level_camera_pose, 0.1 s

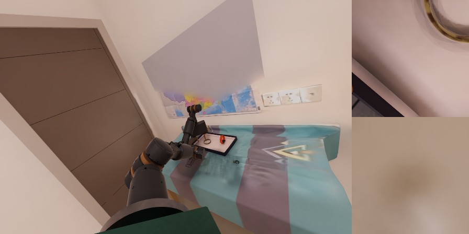R 420 862 -365, 52 84 14, 23 2 -97, 72. L 3 543 856, 0 100 1, 100 0 0, 51. Base. Head 77 37. Camera 609, -13 31 94, 92 38 0
R605715159552584514523502403072 L501636464500600501600500500051 B500500500 E500500

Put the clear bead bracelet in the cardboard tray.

L493636457500600501597500523037
